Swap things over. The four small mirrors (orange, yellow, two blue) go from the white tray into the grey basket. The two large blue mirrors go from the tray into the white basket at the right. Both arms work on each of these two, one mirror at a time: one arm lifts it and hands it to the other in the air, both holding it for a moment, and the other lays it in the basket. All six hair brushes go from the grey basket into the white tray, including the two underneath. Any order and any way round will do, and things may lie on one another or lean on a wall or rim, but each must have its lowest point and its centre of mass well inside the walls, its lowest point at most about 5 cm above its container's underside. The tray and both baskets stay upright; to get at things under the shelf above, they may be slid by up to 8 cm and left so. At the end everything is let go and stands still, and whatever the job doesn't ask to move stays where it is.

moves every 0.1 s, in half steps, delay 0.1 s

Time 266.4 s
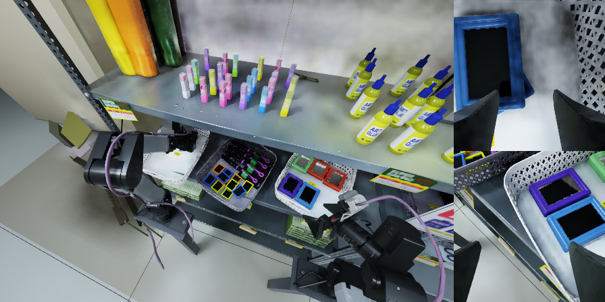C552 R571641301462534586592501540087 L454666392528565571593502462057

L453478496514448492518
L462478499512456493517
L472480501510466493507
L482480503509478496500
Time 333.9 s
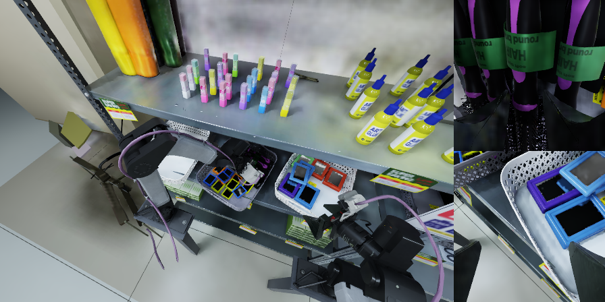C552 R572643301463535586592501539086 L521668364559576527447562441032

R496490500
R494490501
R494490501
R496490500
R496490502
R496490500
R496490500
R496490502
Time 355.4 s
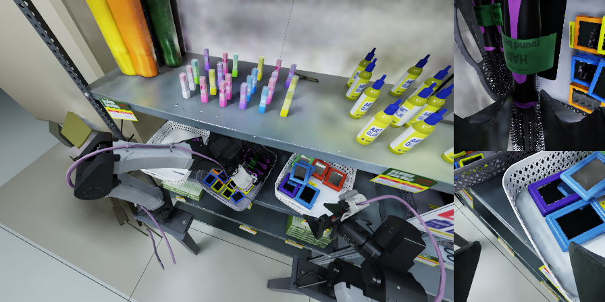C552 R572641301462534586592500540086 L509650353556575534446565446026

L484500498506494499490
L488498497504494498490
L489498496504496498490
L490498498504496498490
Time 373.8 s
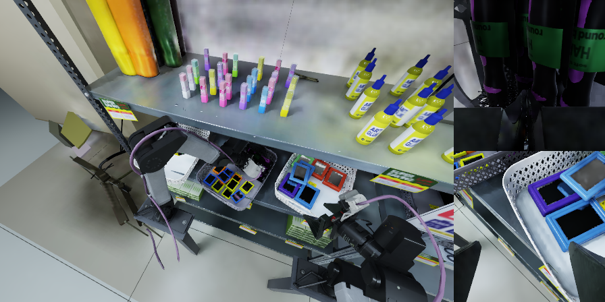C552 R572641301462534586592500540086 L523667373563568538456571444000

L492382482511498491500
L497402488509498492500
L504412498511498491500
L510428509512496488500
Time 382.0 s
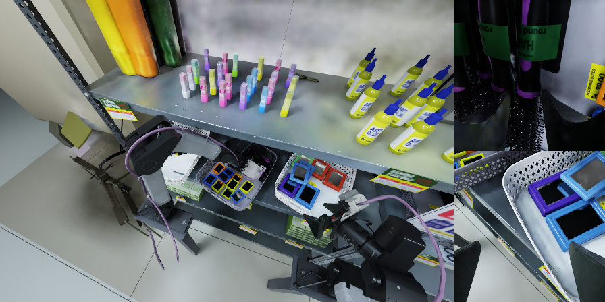C552 R572641301462534586592500540086 L519671366552582525451552431030

L491516504
L493510503
L491510504
L491510504
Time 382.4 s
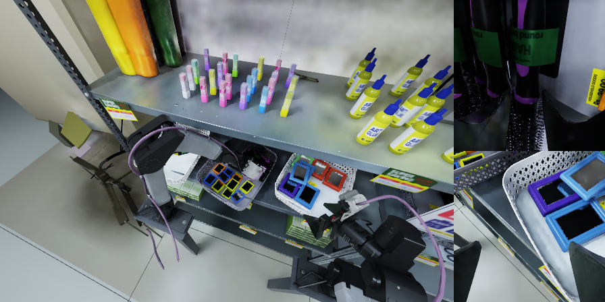C552 R572641301462534586592500540086 L519672366552582524450552431030

L491510504
L491510504
L491510504
L490510502
L492508501
L493506499
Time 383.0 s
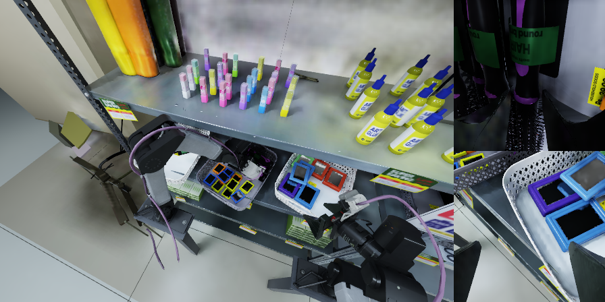C552 R572641301462534586592500540086 L519673367552582524449552432030

L495504498
L495502498
L495502498
L495502498
L495502498
L495502498
L495502498
L495502498
L495502498
L495502498
L497502497
L497502497
L497502497
L497502497
L497502497
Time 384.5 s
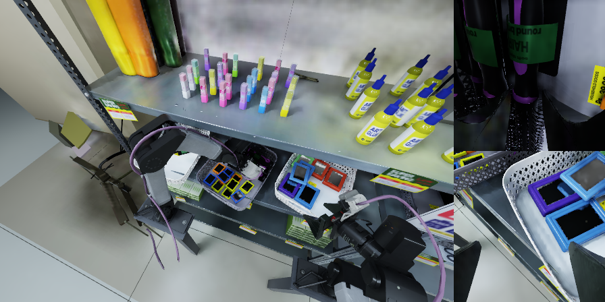C552 R572641301462534586592500540086 L518673367552582524449552432030

hold
hold
hold
L499500498500500500470
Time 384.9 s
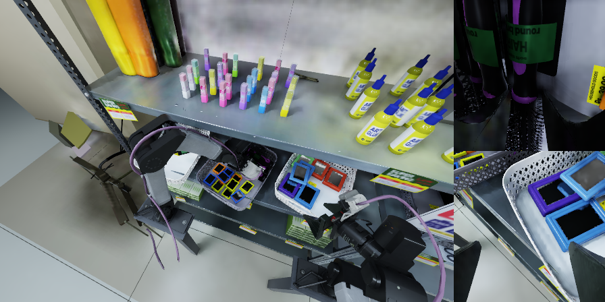C552 R572641301462534586592500540086 L518674367552582524449552432030

L497500499500500500470
L497500497500498500475
L498500496500498500475
L499500498500498500475
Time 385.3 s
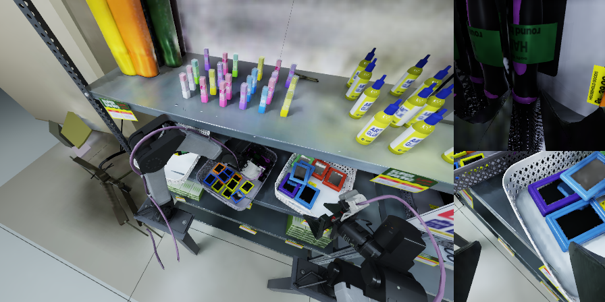C552 R572641301462534586592500540086 L518674367552582524449552432026

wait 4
L496492495
L495482493500500500490
L490456487507500495490
L489432481513502490490
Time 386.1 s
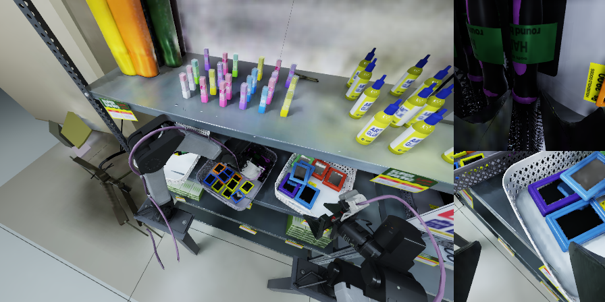C552 R572641301462534586592500540086 L517673366551583523448551431026

L487408480523500482490
L489396479529500477490
L489400479533500475490
L489404481534498477490
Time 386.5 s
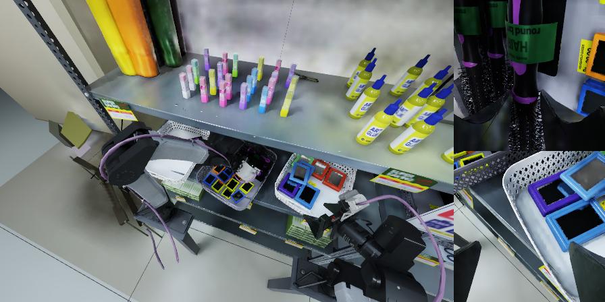C552 R572641301462534586592500540086 L513661362558575531453562438026

L490428487525498483490
L493444494519498488490
L498464501512498493490
L503476501509498496490
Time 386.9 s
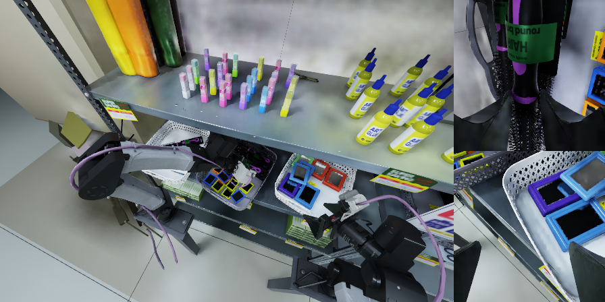C552 R572641301462534586592500540086 L512652359565566539459573445026

L505482502507500497490
L505484502506500498490
L507482501505500496490
L508482503505500496490
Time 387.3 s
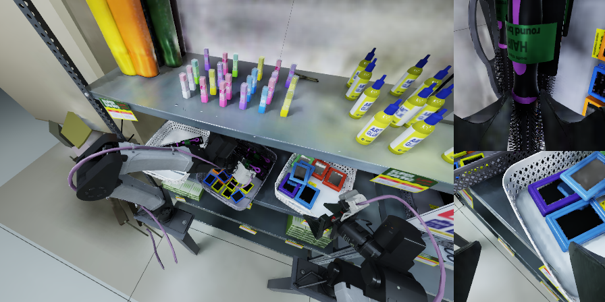C552 R572641301462534586592500540086 L511651359564565540459574446026

L507482501505500496490
L507482501505500496490
L507482501505500496490
L507482501505500496490
L507482501505502496490
L507484501
L507484501
L505484502
L505484502
L507486501
L505486502
L505486502
L505486502
L505486502
L505486502
L505488502
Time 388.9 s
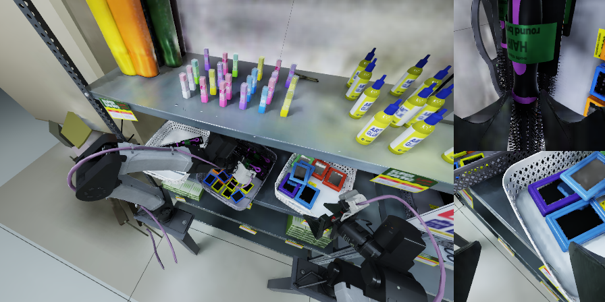C552 R572641301462534586592500540086 L511651359565564541459574447026

L505490502
L505492502
L505492502
L505492502
L505492502
R495500504499498498500 L494492511501496497490
R488498507497494499500 L483492521499494498490
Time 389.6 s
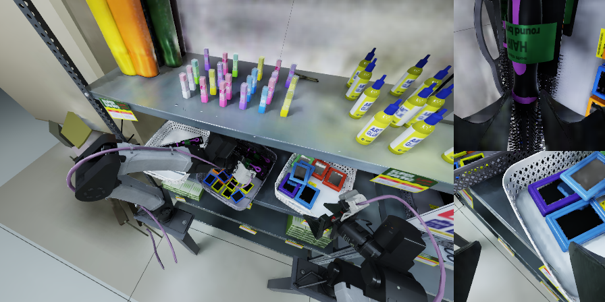C552 R571641301462533586591500540086 L511650359565564541460575448026

R471498519494488496486 L460484548498486496490
R461498526489486494486 L438478573498478494490
R448498531485486491479 L423480585496474491490
R445492539486490488486 L422482588495474489490
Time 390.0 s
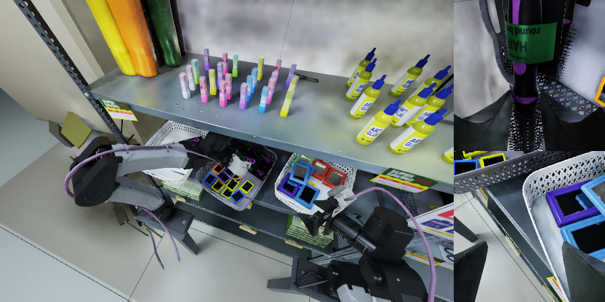C552 R563641303451537579585499553070 L503648368561563549467576443026

R433486546489494485483 L421486584493474488490
R425488548489496485490 L420490582492474486490
R415488550491498484493 L418490579491474484490
R411488551493500483500 L418488577493474483490
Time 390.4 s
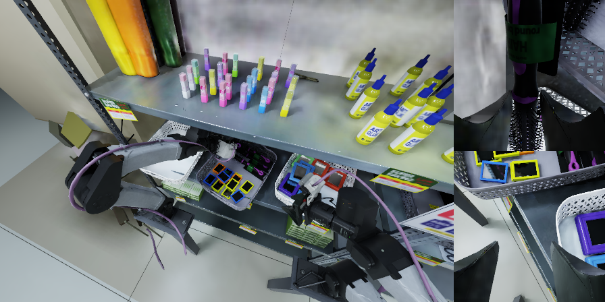C552 R547641308442546567575498566050 L486648383553562558483575436026

R402488551497500482500 L412490568491474484490
R399488548499502483500 L406490560491472484490
R393490546503502486500 L399494543488470488490
R389490546503502488500 L395500530485468491490
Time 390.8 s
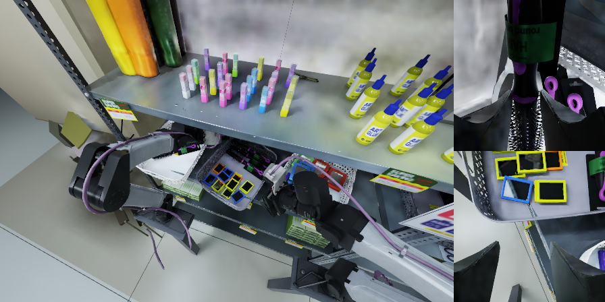C552 R528643313442557558568495573049 L468648393543562566501573431026

R386492543503502488500 L391504510483466492490
R384496539504500489500 L389502500484464494490
R379498537507500491500 L394506476483464496490
R376502536507500491500 L398502461487466499490
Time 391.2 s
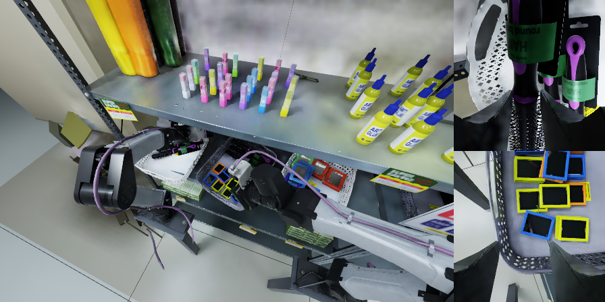C552 R508645318444562555563490577049 L447652392529570566517564425026

R382508534507500491500 L419512448487472501490
R389512530508500492500 L436532436485476504490
R422526527506502493500 L458558427481484506490
R449540524505502496500 L468568427480488509490
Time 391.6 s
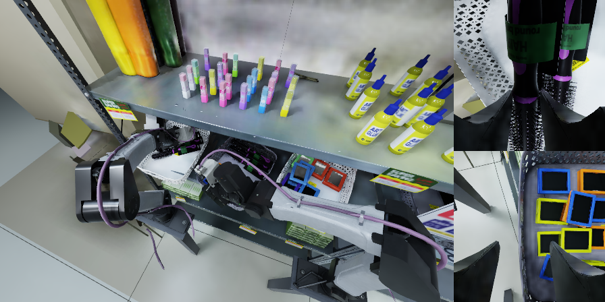C552 R488648322445564553559485580049 L434653384517574565528560425026

R480548524504504498500 L476566439482492510490
R493550520504504498500 L478564449484494509490
R504554515 L478560470487494506490
R517568510499504494500 L481552491493496503490
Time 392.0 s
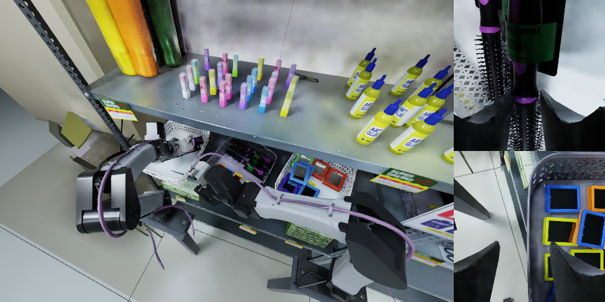C552 R482654325443562554559485579049 L431663375512580559528555421026

R520566507499504492500 L487542499494498502490
R518552505499504492500 L491540495492498501490
R516534506499504494500 L495534489489498500490
R514524507499504494500 L495534483487498499490
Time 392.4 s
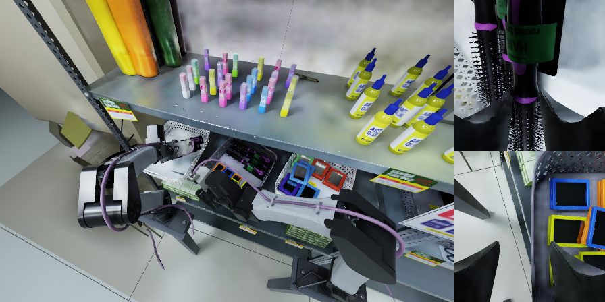C552 R482661324444563554559485579049 L430666377510578562528558423026

R514522507499504494460 L496534480487498499490
R514520507499504494460 L496534480487498499490
R514520507499504494470 L496534480487498499490
R511520504498502496491 L495534478486498497490
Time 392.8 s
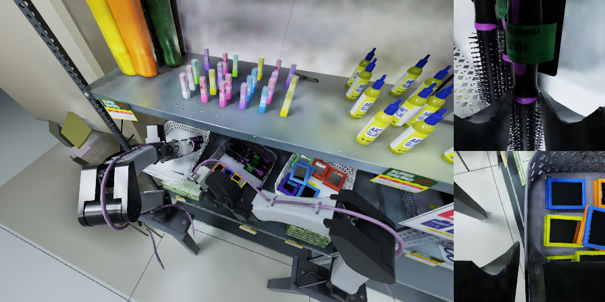C552 R483661325445562555559483579006 L430666378510578562527558423026

R510522502 L495532478486496497490
R509522501 L496532480486496497490
R509522501 L496532480487496499490
R509522501 L495532478487496499490
R509522501 L495532478486496497490
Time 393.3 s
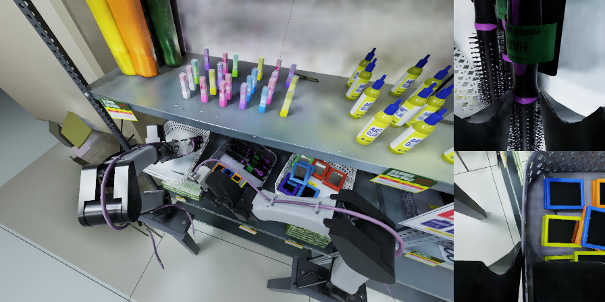C552 R483661325444562555559483579004 L430666378510578562527558423026

R509520501 L495532478486496497490
R509520501498502494497 L496532480487496499490
R507520497498502494497 L496532480487496499490
R504520494498502494497 L495532478486496497490
R498520486498502494497 L495532478486496497490
R495518483498502494497 L496532480487496499490
R494518481498502494497 L496532480487496499490
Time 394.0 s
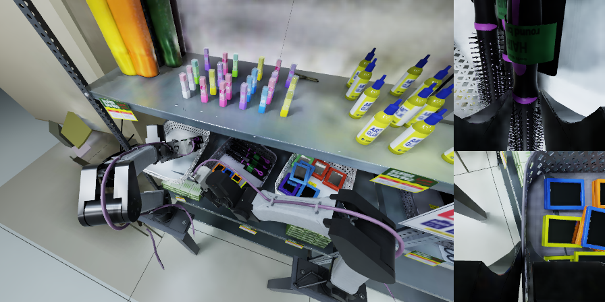C552 R482661325444562556559483579004 L430666378510578562527558423026

R492518477 L495532478487496499490
R493518479 L495532478486496497490
R494516481 L496532480486496497490
R495516483496500495497 L496532480487496499490
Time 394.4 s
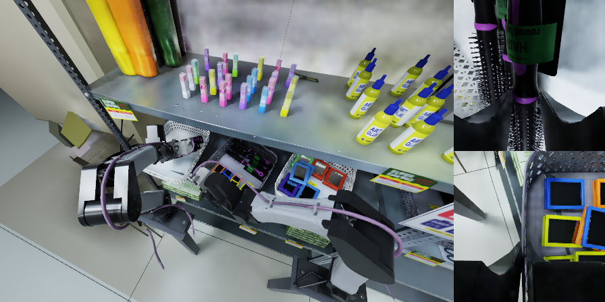C552 R482661325445562557560482578004 L430666378510578562527558423026

R495516483494500496497 L496532480487496499490
R495516483494500496497 L495532478486496497490
R495516483 L495532478486496497490
R495516483 L496532480487496499490
R495516483 L496532480487496499490
R496514485 L495532478486496497490
R494512487 L495532478486496497490
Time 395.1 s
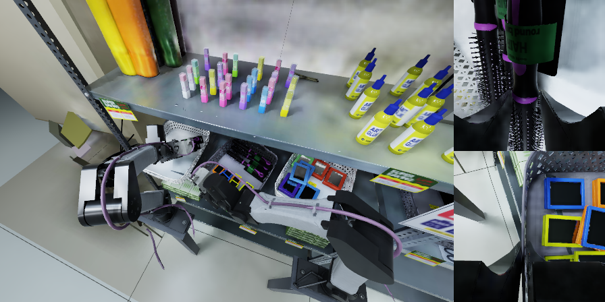C552 R482661324446562558561482577004 L430666378510578562527558423026

R495512489 L496532480487496499490
R497512488 L496532480487496499490
R497512488 L495532478486496497490
R498512490 L495532478486496497490
R498512490 L496532480487496499490
R497512488 L496532480487496499490
R497512488 L495532478486496497490
R498512490 L495532478486496497490
R498512490 L496532480487496499490
R497512488 L496532480487496499490
R497512488 L495532478487496499490
R498512490 L495532478486496497490
R498512490 L496532480486496497490
R497512488 L496532480487496499490
R497512488 L496532480487496499490
R498512490 L495532478487496499490
R498512490 L495532478486496497490
R498512490497496499537 L495532478486496497514
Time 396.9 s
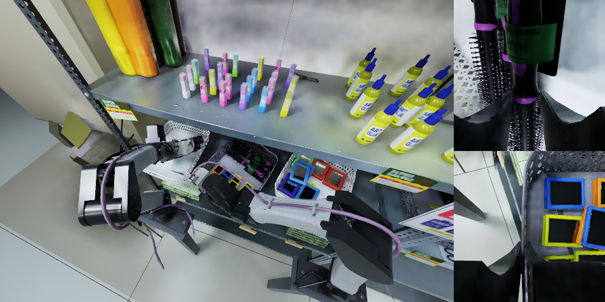C552 R482661324447562558562482576004 L430666378510578562527558423026

R498512490497496499537 L496532480487496499514
R496506491497496499524 L496532480487496499512
R498488501 L497526482488498498500
R497478508504500505500 L498520486490498498500
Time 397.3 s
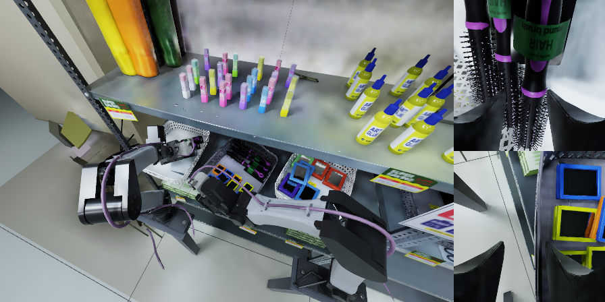C552 R482666321449566554560482578040 L429667377510579560527556422039

R495478509505500507500 L498520486490498498500
R496478511505500507500 L498520486490498498500
R496478511505498507500 L498520486490498498500
R496462515507502506500 L502494490497500499500
R497446519509504507500 L506466499506502499500
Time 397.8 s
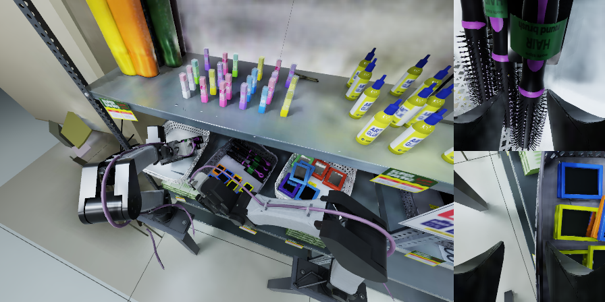C552 R482666321449567554560483578040 L429668376510580559528555421039

R492416517510504509500 L525440507513506501500
R483384516512502512500 L542424512516510502500
R485358515514504518500 L574422531520518500500
R492340517516504522500 L594422551526520500500
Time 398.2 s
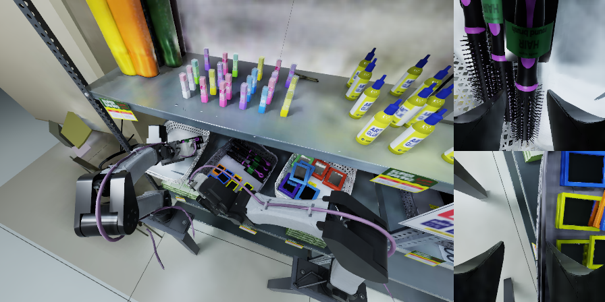C552 R484665319452571551559482579040 L434663374513579560523556420039

R529352518517508525508 L611430557525522498494
R564374516516510526508 L619434558523522499494
R605402511513512525512 L621440554522520499495
R628428510509514522508 L622442550522520499500
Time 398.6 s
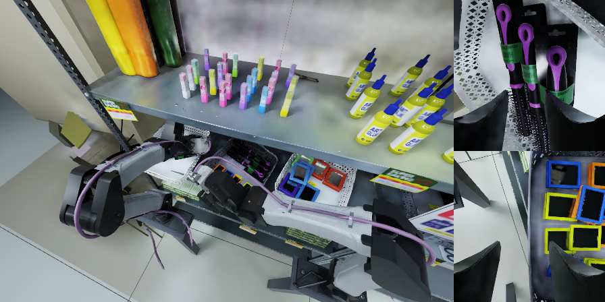C552 R489650318448566554561484577049 L454655381524572565508566425034

R634442508507514521511 L623448543520520500500
R629444501509512522507 L627454537518520501500
R627448497510510524511 L632464528516520502500
R626454494512510523508 L633472521513520501500
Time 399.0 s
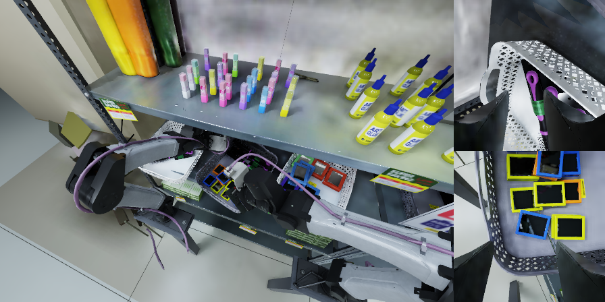C552 R512645317449562559570489571062 L476650386535567566494572430033

R626460489513510520512 L632484508512520502500
R626466483515510520509 L632494498510522502500
R624472479517510519512 L623514477507524506500
R622476474517510519508 L614528462505524507500
